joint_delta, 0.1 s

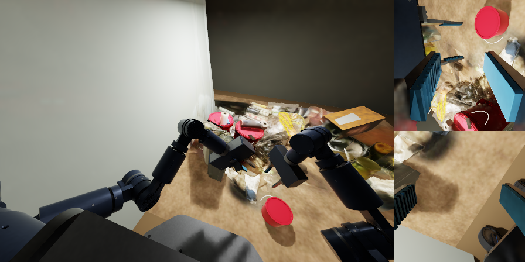R joints 155 -97 49 60 42 -110 -68, 556 -229 108, 0 11 -99, -92 -38 -5, 70. L joints 34 113 97 65 -31 -91 -47, 501 -95 225, 19 -73 -66, -17 63 -75, 34. Torso joints 158. Base. Head 18 42. Camera 146 26 696, 71 23 -66, 31 -95 1

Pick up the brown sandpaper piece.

R500500500500500500500499 B504499502
